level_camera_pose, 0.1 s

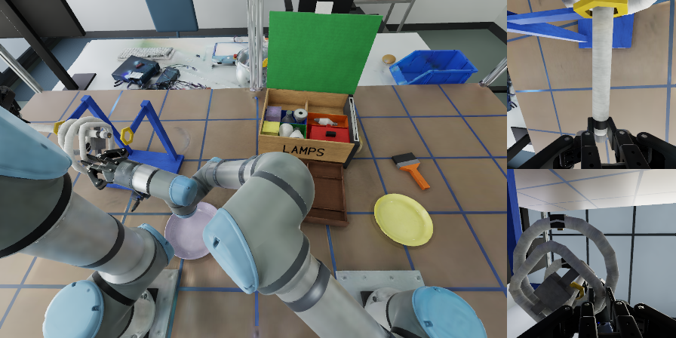R -482 504 371, -95 -7 31, -31 0 -95, 18. L -686 453 464, -12 92 36, -14 34 -93, 19. Camera 750, -2 83 55, 100 2 0
R380626343405493531469500405018 L329613366488592536486534407019

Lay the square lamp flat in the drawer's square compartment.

R384626342405493531469500405000 L329613366488593536486534407000
